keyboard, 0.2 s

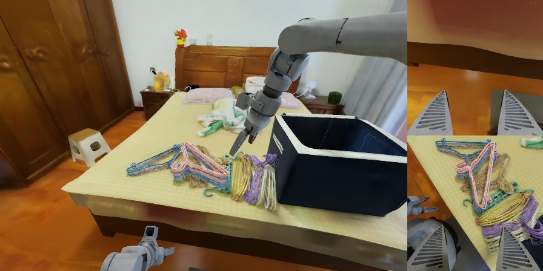R 157 374 548, -21 96 18, 71 3 70, 119. L -201 848 392, 1 86 50, 100 0 -1, 119. Base. Camera 748, 0 50 86, 100 -1 0

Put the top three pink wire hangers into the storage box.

B 9 3 0.7
